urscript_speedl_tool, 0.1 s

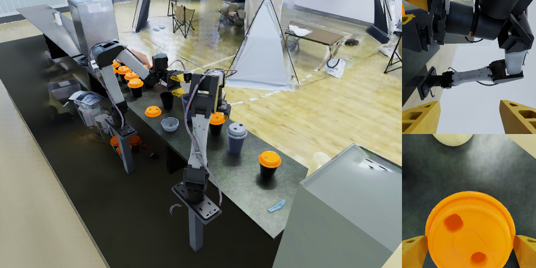R 72 753 1107, 5 97 25, 97 1 -23, 78. L -88 627 1159, 61 0 -79, 1 -100 0, 56. Camera 852, 0 62 79, 100 0 0

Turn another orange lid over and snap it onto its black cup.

speedl(in_tool([0.005, -0.010, 0.004, -0.01, -0.09, -0.16]), a=5) # right
rq_move(45) # right
speedl(in_tool([0.000, 0.000, 0.000, 0.00, 0.00, 0.00]), a=5) # left
rq_move(92) # left
